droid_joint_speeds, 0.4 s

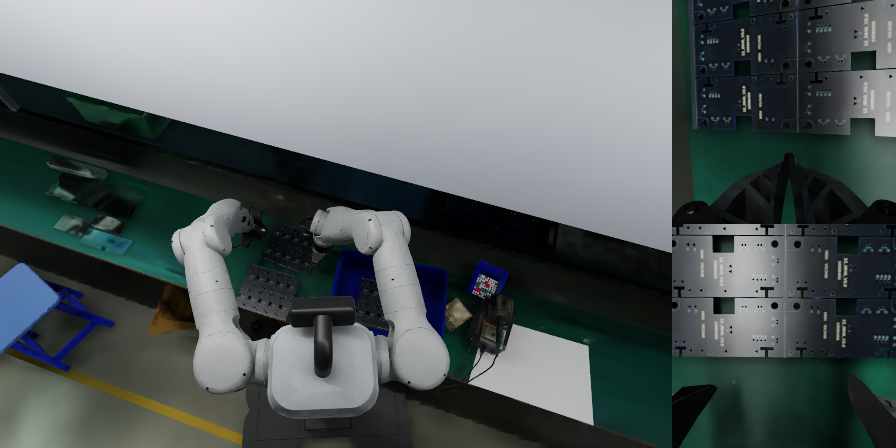R joints -168 100 111 -71 118 24 16, 451 19 44, 6 14 -99, 92 -39 0, 82. L joints 173 72 -101 -59 -54 -23 -20, 540 229 46, 22 -26 -94, -88 37 -31, 5. Camera -125 -15 1321, 48 -2 -88, -3 -100 1

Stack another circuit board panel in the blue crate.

[-0.09, 0.03, 0.00, 0.01, 0.03, -0.03, -0.09, 0.00, 0.05, -0.05, 0.04, -0.13, 0.12, 0.02, 0.30, 0.96]
